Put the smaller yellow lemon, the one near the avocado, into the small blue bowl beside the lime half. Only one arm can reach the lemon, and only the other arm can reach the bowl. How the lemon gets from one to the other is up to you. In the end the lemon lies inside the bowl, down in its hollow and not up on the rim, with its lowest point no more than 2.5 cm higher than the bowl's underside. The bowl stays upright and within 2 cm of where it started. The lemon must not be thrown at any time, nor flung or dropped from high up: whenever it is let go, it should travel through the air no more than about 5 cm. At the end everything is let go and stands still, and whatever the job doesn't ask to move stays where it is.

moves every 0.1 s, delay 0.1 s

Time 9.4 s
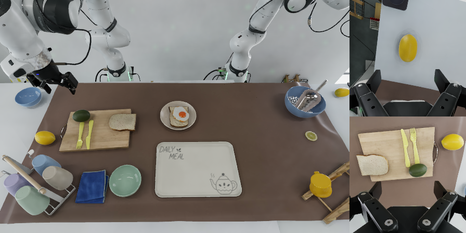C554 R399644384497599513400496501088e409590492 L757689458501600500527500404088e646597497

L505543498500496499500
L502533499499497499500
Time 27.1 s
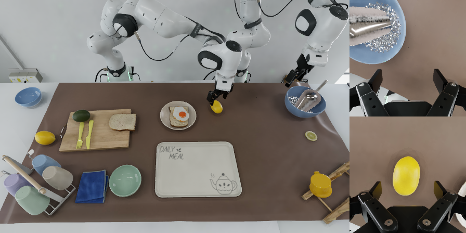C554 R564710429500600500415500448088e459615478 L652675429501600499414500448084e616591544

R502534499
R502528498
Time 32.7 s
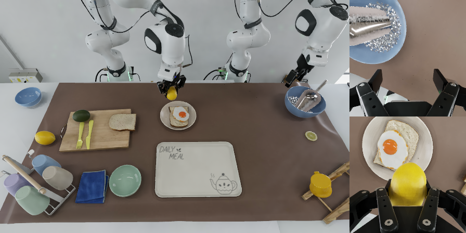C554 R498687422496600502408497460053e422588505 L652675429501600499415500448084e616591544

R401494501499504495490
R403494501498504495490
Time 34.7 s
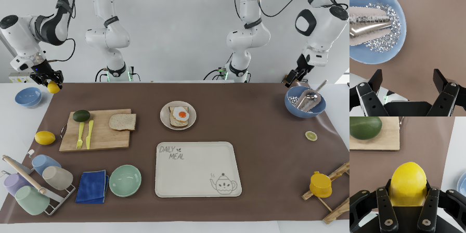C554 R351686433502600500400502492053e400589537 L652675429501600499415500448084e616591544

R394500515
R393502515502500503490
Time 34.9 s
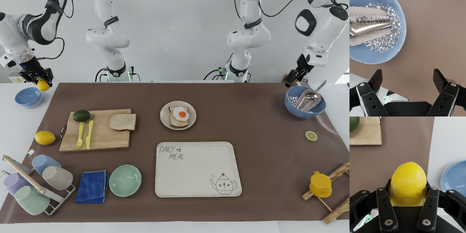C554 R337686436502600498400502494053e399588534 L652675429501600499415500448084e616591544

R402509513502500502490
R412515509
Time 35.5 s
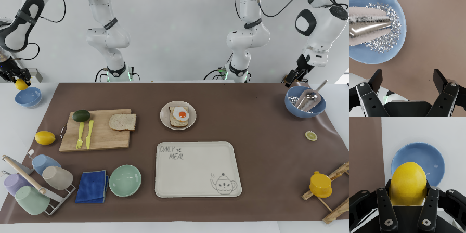C554 R305694444502600500400502496053e394587512 L652675429501600499415500448084e616591544

R484523497
R488515497
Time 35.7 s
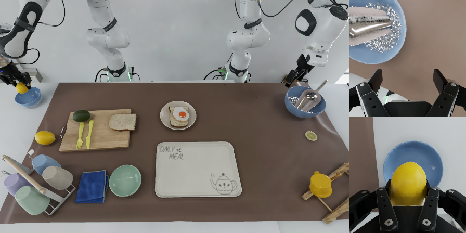C554 R303699443501600502400501496053e394588506 L652675429501600499415500448084e616591544

R490507498
R491502498498498500490
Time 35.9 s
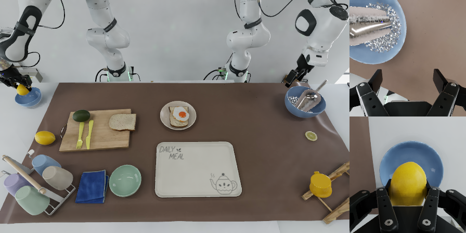C554 R302702443500600503400500496053e393589503 L652675429501600499415500448084e616591544

R492499498497498500490
R492499498497498500490
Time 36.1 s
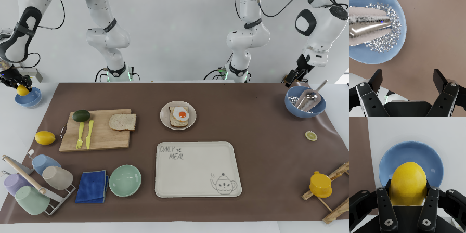C554 R302703443500600503400500496053e393589502 L652675429501600499415500448084e616591544

R492499498497498500490
R492499498497497500490
R493499499
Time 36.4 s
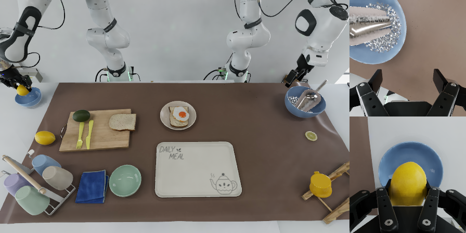C554 R301702443501600501400501495053e393589502 L652675429501600499415500448084e616591544

R495499499
R497499498
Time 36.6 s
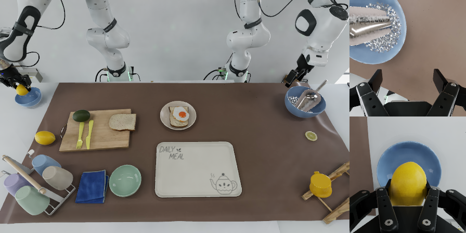C554 R300702443501600500400501494053e393589502 L652675429501600499415500448084e616591544

R498499497
R499499498
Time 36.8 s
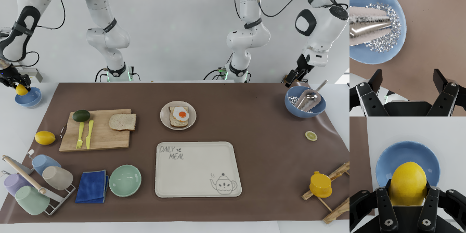C554 R300702443500600500400500493053e393589502 L652675429501600499415500448084e616591544

hold
hold
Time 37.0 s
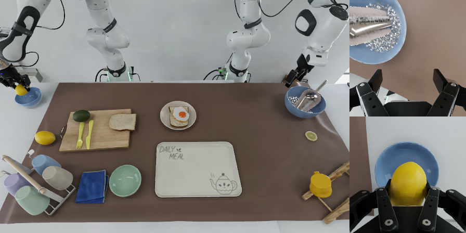C554 R300702443500600500400500493053e393589502 L652675429501600499415500448084e616591544

hold
hold
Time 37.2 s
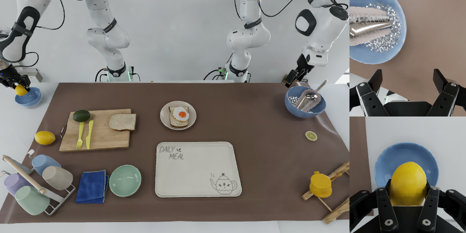C554 R300702443500600500400500493053e393589501 L652675429501600499415500448084e616591544

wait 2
R501506500
R501512500
R500524500
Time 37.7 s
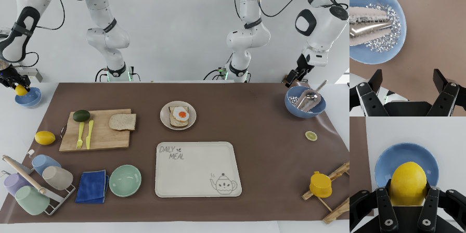C554 R300702443500600500400500493053e393589501 L652675429501600499415500448084e616591544

R499534501
R498540502
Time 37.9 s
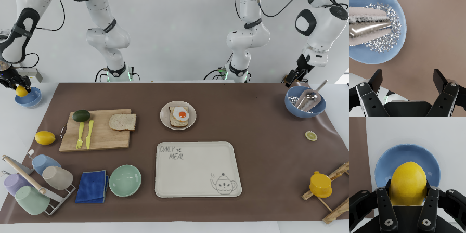C554 R300705442501600499400501493053e393590499 L652675429501600499415500448084e616591544

R498541502
R499535502
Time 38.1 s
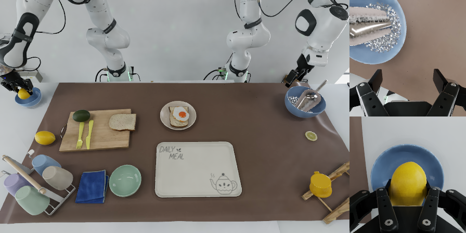C554 R300710442501600499400501493053e392591495 L652675429501600499415500448084e616591544

R499528501
R499519501
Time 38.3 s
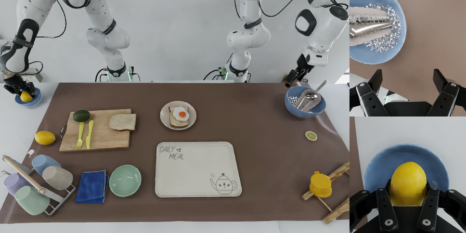C554 R300716442501600500400501494053e391592491 L652675429501600499415500448084e616591544

R500512501
R500506501
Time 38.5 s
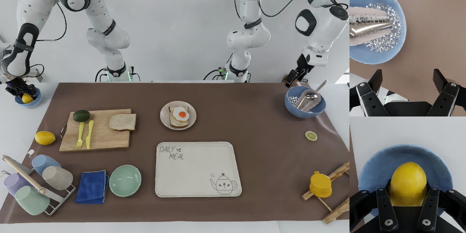C554 R299719442501600501400501494053e391593488 L652675429501600499415500448084e616591544

R501502501
hold
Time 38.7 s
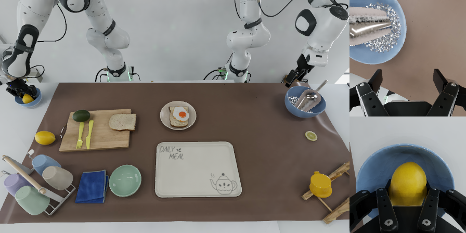C554 R299720443501600502400501494053e391594488 L652675429501600499415500448084e616591544

hold
R501500500499500501516
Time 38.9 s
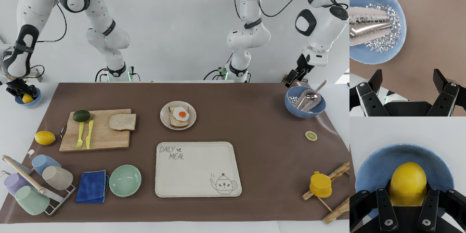C554 R299720443501600502400501494053e391594488 L652675429501600499415500448084e616591544

R501500500499500501516
R502500500499500500516
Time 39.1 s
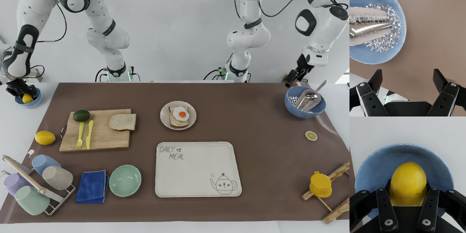C554 R299720443501600501400501494055e391594488 L652675429501600499415500448084e616591544

R503500500499500500512
R503499500
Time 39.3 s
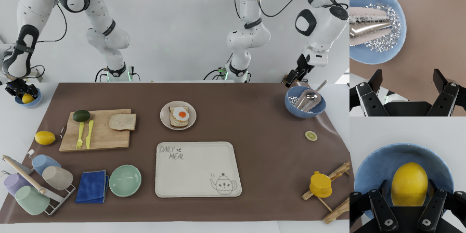C554 R299720443500600501400500494069e391594488 L652675429501600499415500448084e616591544

R502499499
R502498499
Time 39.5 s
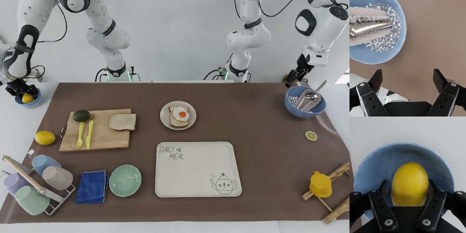C554 R299720443500600501400500494069e391594488 L652675429501600499415500448084e616591544

R502498499
R502498499
R502498499
R502498499
R502498499
R502498499
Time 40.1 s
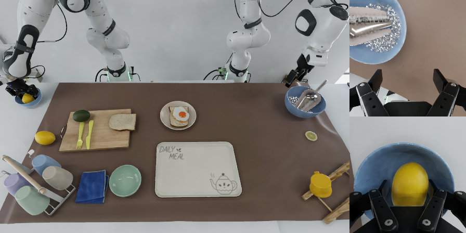C554 R299720443500600501400500494069e391593488 L652675429501600499415500448084e616591544

R502495500
R502491500
